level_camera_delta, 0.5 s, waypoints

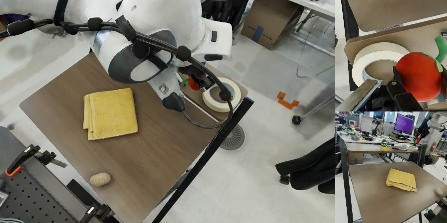R 79 476 336, 26 95 19, -58 -1 82, 41. Camera 710, 0 89 45, 100 0 0

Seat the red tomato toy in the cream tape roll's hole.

R550510504499497501459
